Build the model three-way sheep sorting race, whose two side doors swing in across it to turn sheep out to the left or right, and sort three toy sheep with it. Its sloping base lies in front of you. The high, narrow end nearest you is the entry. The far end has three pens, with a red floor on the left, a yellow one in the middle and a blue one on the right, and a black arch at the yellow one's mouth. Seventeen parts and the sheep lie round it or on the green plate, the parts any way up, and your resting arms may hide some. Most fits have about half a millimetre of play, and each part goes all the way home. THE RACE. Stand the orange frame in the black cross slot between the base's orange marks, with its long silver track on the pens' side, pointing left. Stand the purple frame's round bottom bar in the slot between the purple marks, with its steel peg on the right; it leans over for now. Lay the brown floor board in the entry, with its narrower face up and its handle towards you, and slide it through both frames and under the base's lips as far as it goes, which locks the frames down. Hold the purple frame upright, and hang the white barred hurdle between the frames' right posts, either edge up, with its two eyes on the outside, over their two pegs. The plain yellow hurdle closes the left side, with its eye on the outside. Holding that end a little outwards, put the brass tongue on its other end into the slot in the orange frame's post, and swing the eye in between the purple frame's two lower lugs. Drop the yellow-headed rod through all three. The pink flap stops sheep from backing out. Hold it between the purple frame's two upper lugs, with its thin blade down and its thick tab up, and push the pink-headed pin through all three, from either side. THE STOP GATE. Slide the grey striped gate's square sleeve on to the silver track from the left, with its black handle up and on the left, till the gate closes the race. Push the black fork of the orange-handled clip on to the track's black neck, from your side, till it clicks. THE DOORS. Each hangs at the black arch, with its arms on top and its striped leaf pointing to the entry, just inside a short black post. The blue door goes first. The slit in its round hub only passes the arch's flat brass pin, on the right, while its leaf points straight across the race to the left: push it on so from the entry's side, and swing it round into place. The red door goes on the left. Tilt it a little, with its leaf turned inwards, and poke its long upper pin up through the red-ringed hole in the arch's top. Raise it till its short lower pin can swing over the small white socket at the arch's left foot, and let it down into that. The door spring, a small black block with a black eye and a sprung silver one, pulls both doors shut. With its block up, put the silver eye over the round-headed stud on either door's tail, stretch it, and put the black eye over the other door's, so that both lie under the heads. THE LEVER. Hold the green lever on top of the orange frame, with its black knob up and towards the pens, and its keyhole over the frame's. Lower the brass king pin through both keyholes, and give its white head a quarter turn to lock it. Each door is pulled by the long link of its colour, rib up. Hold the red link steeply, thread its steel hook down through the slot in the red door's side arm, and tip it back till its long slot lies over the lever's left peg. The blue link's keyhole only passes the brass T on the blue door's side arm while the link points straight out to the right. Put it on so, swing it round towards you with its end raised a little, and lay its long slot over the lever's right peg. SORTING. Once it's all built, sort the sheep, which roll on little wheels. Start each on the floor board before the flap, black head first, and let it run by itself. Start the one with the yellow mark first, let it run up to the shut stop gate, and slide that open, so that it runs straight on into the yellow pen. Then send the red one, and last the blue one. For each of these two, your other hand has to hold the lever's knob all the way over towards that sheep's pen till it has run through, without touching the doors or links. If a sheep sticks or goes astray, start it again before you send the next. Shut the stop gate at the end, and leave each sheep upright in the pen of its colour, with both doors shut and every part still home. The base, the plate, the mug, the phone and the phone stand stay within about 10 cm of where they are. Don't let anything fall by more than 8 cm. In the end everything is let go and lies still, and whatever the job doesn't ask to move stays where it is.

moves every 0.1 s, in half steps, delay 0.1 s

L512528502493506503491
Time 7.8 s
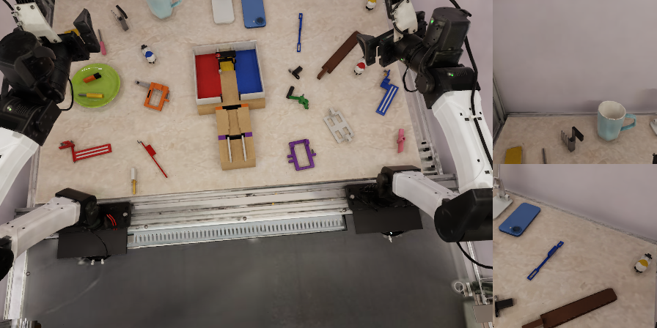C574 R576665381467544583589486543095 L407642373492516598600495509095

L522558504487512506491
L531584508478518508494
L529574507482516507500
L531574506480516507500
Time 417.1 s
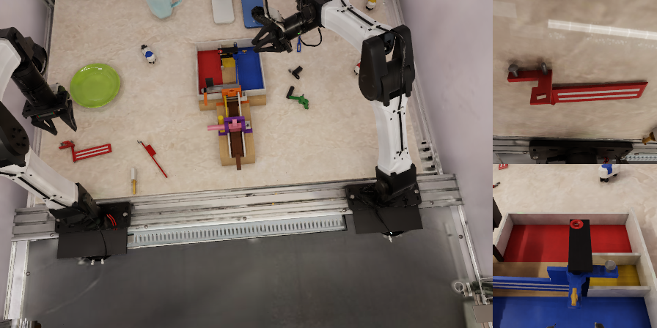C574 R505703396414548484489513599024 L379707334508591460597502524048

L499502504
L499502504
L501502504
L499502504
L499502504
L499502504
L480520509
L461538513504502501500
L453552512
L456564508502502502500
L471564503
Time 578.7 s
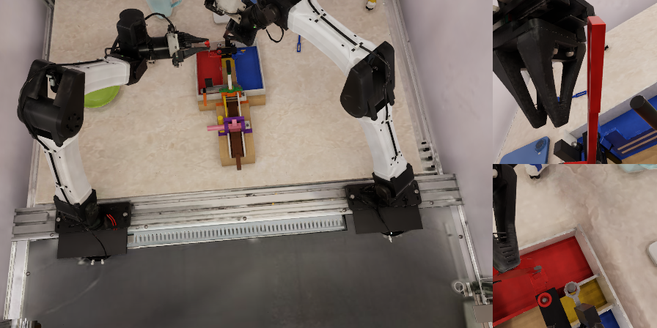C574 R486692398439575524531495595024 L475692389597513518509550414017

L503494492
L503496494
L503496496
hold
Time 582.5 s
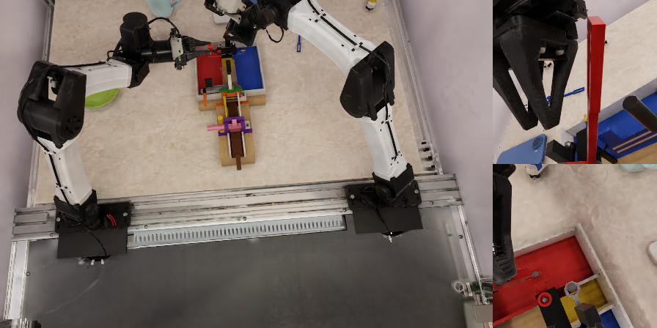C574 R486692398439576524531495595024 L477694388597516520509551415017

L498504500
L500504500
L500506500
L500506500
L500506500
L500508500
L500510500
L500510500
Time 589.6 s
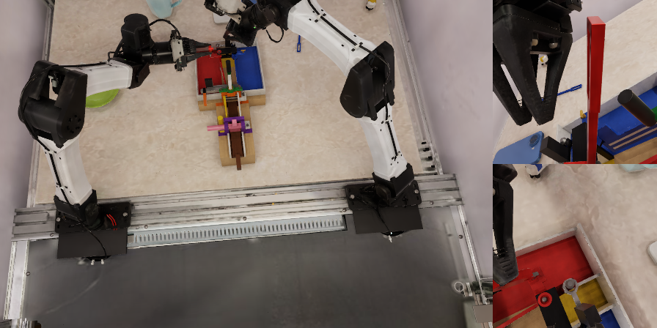C574 R486692398439576524531495595024 L477695388596517520509551414017

L500486500
L500486500
L500488500
L500488498
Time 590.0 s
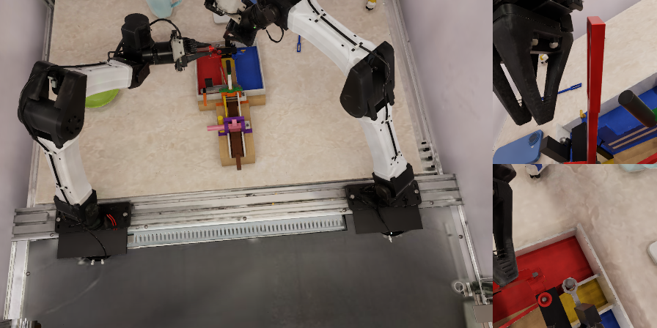C574 R486692398439576524531495595024 L477695388596518521509550414017

L500488498
L500488498
L502488498
L500488498
L500488500
L500488500
L502490498
L502490498
L502490498
L500490500
L500490500
L500490500
L502492500
L500492500
L500492500
L500492500
L500494500
L500494500
L500494500
L500494500
L500494500
L500494498
L502494498
L502494498
L500494500
R506490503512488502500 L500494500
R509478506524476504500 L500494500
R516472503536466505500 L500494500
R527466499544462506500 L500496500
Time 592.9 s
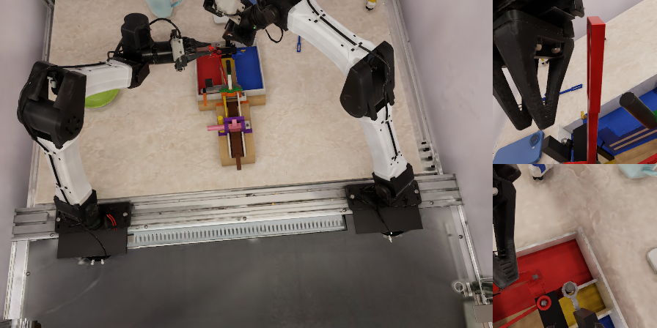C574 R486693398437575523525491596024 L477695388596518521510550414017

R533454498552460507500 L500494500
R529442499559458513500 L502496498
R529460495559458511500 L502496498
R533490488557458509500
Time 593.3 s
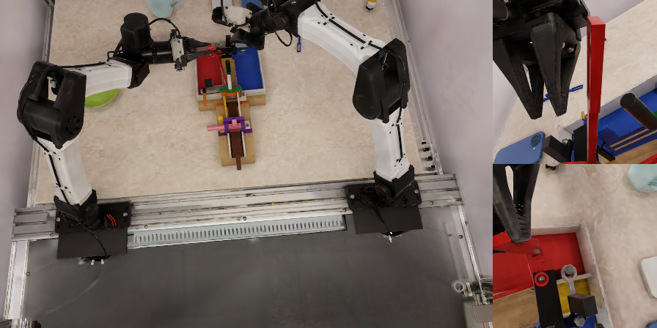C574 R490694397433570524508475596024 L477694388596517521509550414017

R536516480554460506500
R535522478550464505500
R527508485545472508500
R521490488539478509500
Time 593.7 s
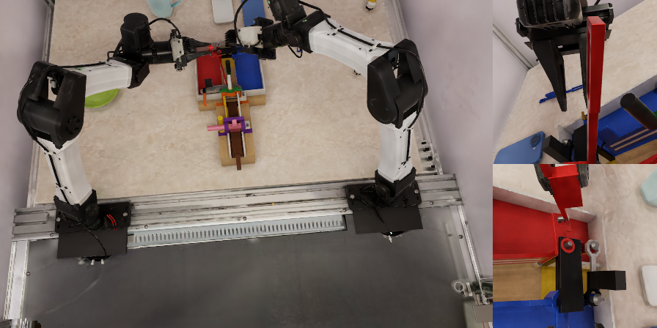C574 R496702393429566524491458590024 L477694388596517521509551414017

R518478489533482510500
R518478489527486509500
R519482487521488506500
R519486487517492505500
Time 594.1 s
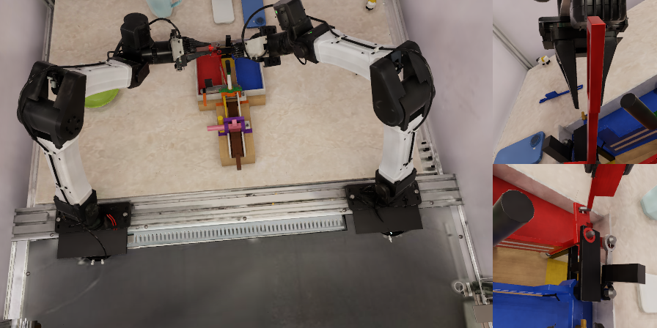C574 R498704392425561526484446583024 L477694388596517521509551414017

R517488487515492505500
R519490487513494505500
R519490487511494504500
R519488487511496504500 L500508502
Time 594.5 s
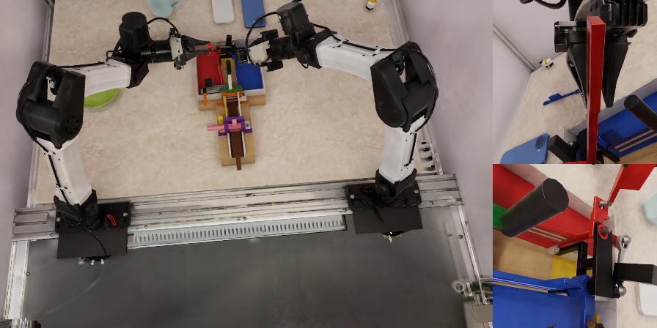C574 R500706390424560526482442580024 L476693388596516521510552415017

R516484489509496504500 L500508502
R514482492508498503500 L500508502
R511478496506498503500 L500508500
R513480494 L500508502
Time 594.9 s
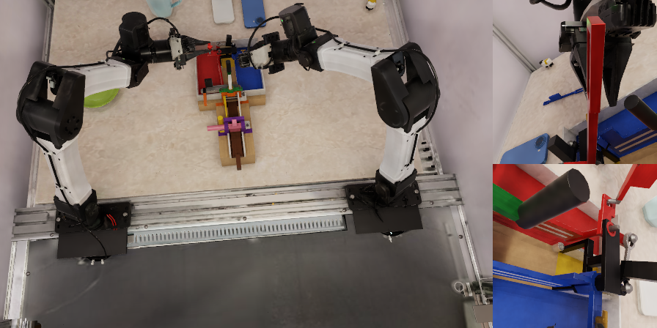C574 R500707390423559526481440578024 L476693388596516521510552415017

R513480494 L500508502
R511480494 L500508502
R511482494 L500508502
R507490495 L500508502
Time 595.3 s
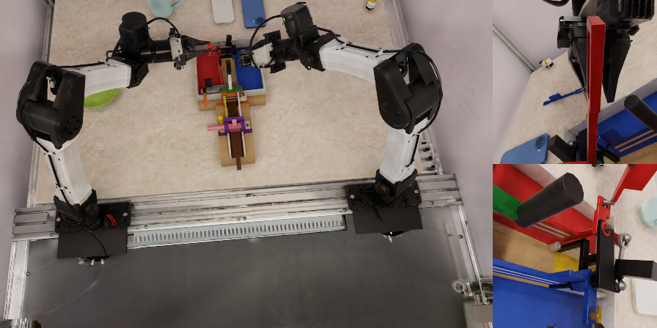C574 R501704389423557527481439577024 L476693388596516521510552415017

R503502496 L500508502
R500510498 L500508502
R500510498 L500508500
R500508500 L500506500
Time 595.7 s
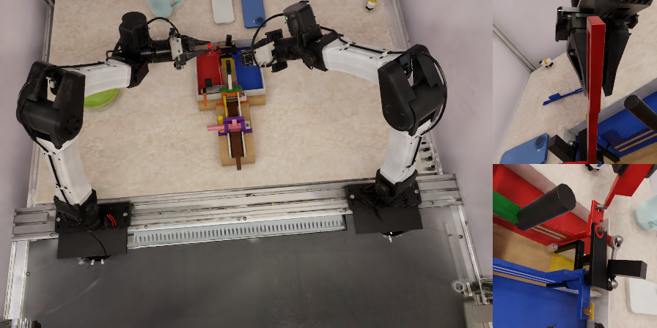C574 R502703389422557527481438577024 L476693388596516521510552415017

R500506500 L500506500
R500506500 L498506500
R500506500 L498506500
R500506500 L498506500
R500506500 L498506500
R500506500 L498506500
R500506500 L498504500498500500490
R500506500 L498502500498500498490
R500506500 L498500500
R500506500
R500506500 L498500500499502496490
R500504500 L498498500499502494490
R500504500 L498498500497502493490
R500504500 L498498498497502493490
R500504500 L498496500499504492490
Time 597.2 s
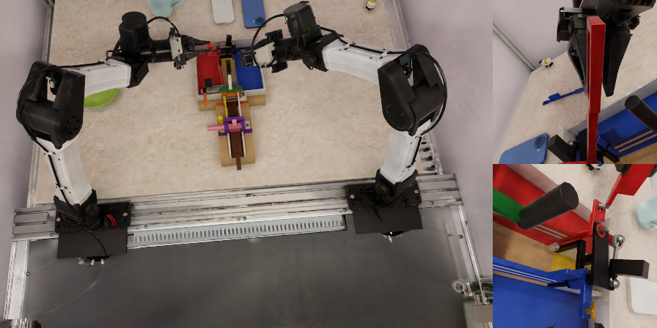C574 R502703389422557527481438577024 L476693389596516521510551415017

R500504500 L498498500499504492490
R500504500 L496498499500504490490
R500504500 L496498499500506490490
L496498497502506488490
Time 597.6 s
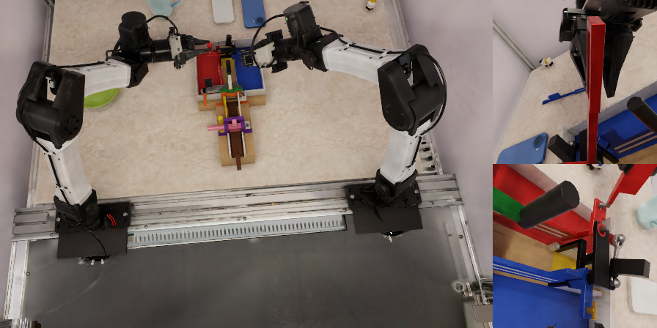C574 R502704389422557527481439577024 L476693389596516521511549414017

L496498497504506489490
L496498497504508489490
L496498497506508489490
L496498497506508489490
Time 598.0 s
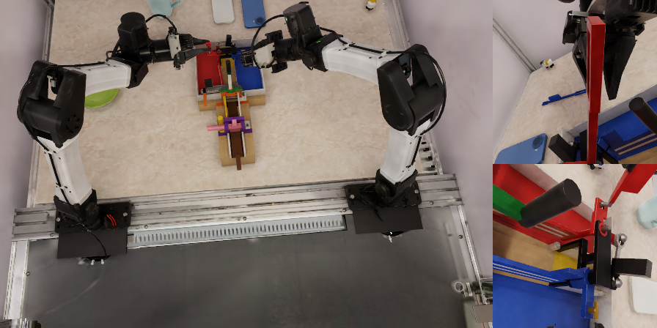C574 R502704389422557526481439577024 L476693389597513521512547413017

L498498498504506491490
L498496498503504492490
L500496498501502494490
L500496498
